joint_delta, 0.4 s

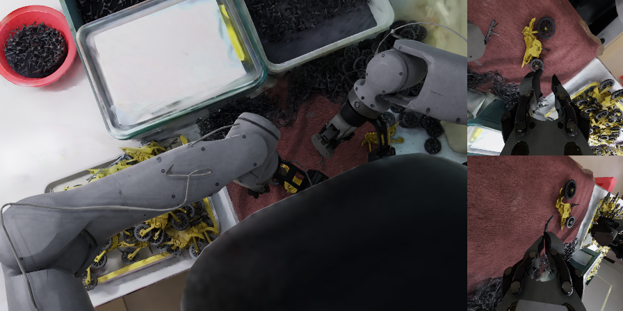R joints -39 -24 16 -98 -161 -7 -66, 260 -209 47, -29 55 -78, -10 80 60, 2. L joints 16 -80 5 -96 37 -52 -61, 235 -67 84, -19 -16 -97, -64 77 0, 17. Camera 194 29 944, 14 -6 -99, -37 -93 0

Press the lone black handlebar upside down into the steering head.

R575423440564456621410498 L500500500500500500500501
